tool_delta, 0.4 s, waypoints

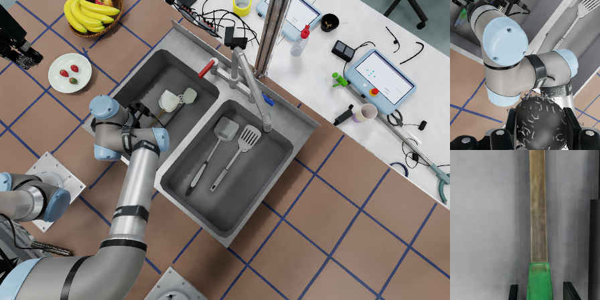R -369 939 242, 0 100 -1, 81 -1 -58, 38. L -416 424 271, 42 85 -31, 90 -42 7, 40. Camera 976, -1 98 18, 100 1 0

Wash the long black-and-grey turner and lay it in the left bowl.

R507547393500500500499 L500500500500500500460
